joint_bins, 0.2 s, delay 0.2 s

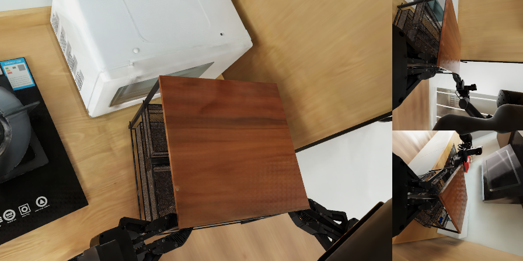R joints 84 -19 -30 -107 -40 -48 55, 79 -352 251, 80 53 -29, 55 -84 -2, 11. L joints 32 25 -22 -131 0 3 -59, 141 -90 251, -3 -99 -12, -100 2 5, 8. Camera 197 153 817, 16 -51 -85, -36 -83 43

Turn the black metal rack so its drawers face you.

132 127 135 130 132 118 122 0 127 129 131 129 131 127 126 0
